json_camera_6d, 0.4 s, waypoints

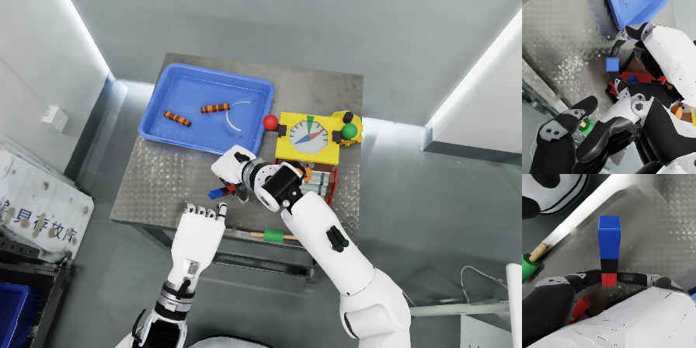R -68 36 778, -9 52 85, -65 -67 35, 13, tips -5 119 209, -5 150 202, -15 117 145, -33 120 143, -51 125 142. L -94 77 699, 45 -28 85, 48 -72 -50, 22, tips 86 103 176, 87 156 181, 74 120 126, 90 120 117, 107 125 111. Camera 799, 0 -41 -91
{"right": {"position": [-0.068, 0.036, 0.778], "rotation": [-0.753, 0.520, -0.402, -0.651, -0.675, 0.347], "gripper": 0.013, "thumb": [-0.005, 0.119, 0.209], "index": [-0.005, 0.150, 0.202], "middle": [-0.015, 0.117, 0.145], "ring": [-0.033, 0.120, 0.143], "little": [-0.051, 0.125, 0.142]}, "left": {"position": [-0.094, 0.077, 0.699], "rotation": [-0.754, -0.629, 0.188, 0.480, -0.724, -0.495], "gripper": 0.022, "thumb": [0.086, 0.103, 0.176], "index": [0.087, 0.156, 0.181], "middle": [0.074, 0.120, 0.126], "ring": [0.090, 0.120, 0.117], "little": [0.107, 0.125, 0.111]}}

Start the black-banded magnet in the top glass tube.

{"right": {"position": [-0.068, 0.036, 0.778], "rotation": [-0.752, 0.521, -0.403, -0.653, -0.674, 0.347], "gripper": 0.000, "thumb": [-0.005, 0.119, 0.209], "index": [-0.005, 0.150, 0.202], "middle": [-0.015, 0.117, 0.145], "ring": [-0.033, 0.120, 0.143], "little": [-0.051, 0.125, 0.142]}, "left": {"position": [-0.097, 0.043, 0.739], "rotation": [-0.757, -0.629, 0.178, 0.481, -0.720, -0.500], "gripper": 0.028, "thumb": [0.086, 0.104, 0.176], "index": [0.087, 0.156, 0.181], "middle": [0.074, 0.120, 0.126], "ring": [0.090, 0.120, 0.117], "little": [0.107, 0.125, 0.111]}}
